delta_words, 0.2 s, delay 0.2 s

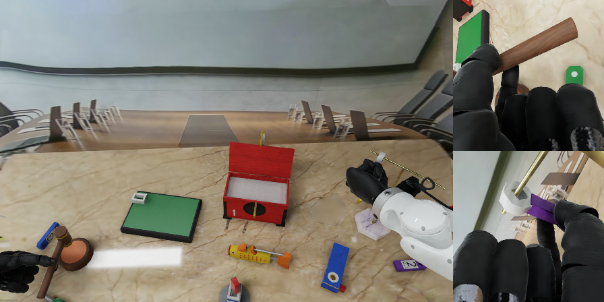R 365 603 523, 58 49 65, 74 1 -67, 10, tips 14 -134 184, 14 -155 183, -3 -130 114, 11 -124 105, 25 -126 96. L -409 688 325, 95 8 31, -11 99 8, 12, tips -7 143 198, -10 155 184, -25 138 99, -4 131 97, 12 130 94. Camera 810, -1 71 70, 100 2 0

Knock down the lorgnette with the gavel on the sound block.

R right 0 tipaway 0 close 10t500500500i500500500 L left 15 up 6 away 3 tipnear 4 ccw 5 tipright 6 close 12t500501500
